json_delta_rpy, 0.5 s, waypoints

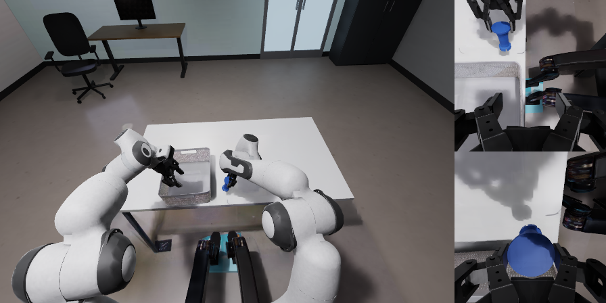R 641 -55 135, 0 31 -95, -100 0 0, 54. L 552 173 282, 1 -51 -86, -100 -2 0, 66. Camera -55 -58 1075, 70 1 -71, -2 -100 -3

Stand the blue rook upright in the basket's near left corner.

{"right": {"position": {"x": 0.7, "y": -2.2, "z": 35.3}, "rotation": {"roll": 17.8, "pitch": 0.0, "yaw": 0.4}, "grip": 0.16}, "left": {"position": {"x": 67.5, "y": -48.0, "z": -23.6}, "rotation": {"roll": -16.8, "pitch": -0.3, "yaw": -0.5}, "grip": 0.78}}
